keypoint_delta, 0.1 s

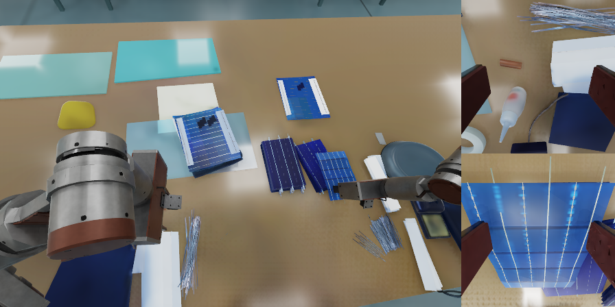R 402 637 206, -3 95 30, -99 0 -11, 69. L -128 508 104, 1 100 1, 4 1 -100, 71. Camera 676, 5 89 44, 100 -5 0

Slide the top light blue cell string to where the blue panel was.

R499503498497500500506501501 L500500500500500505500500496
